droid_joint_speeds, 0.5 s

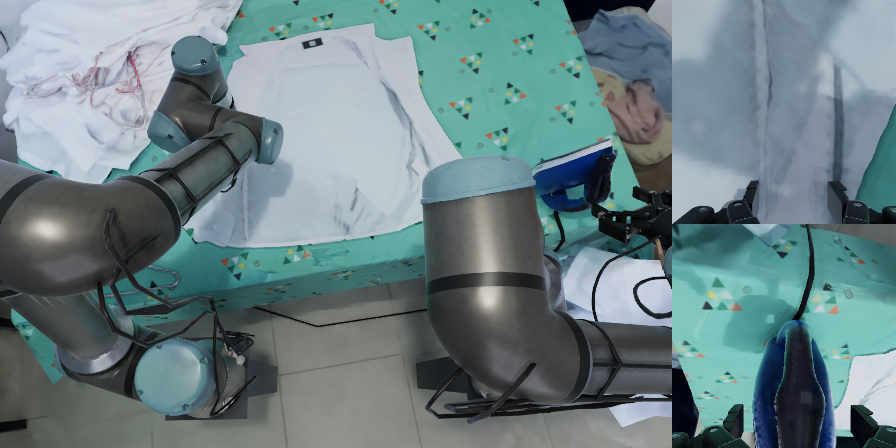R joints -2 -118 140 -90 -47 -122, 310 -493 175, 69 26 -67, -36 93 0, 88. L joints 72 -74 118 -133 -90 -18, 516 277 39, 0 0 -100, 0 100 0, 59. Camera -12 46 1013, 32 -1 -95, -2 -100 0

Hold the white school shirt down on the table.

[0.12, 0.07, 0.09, -0.28, 0.05, 0.18, 0.00, 0.00, 0.02, 0.01, -0.04, 0.00, 0.00, 0.75]
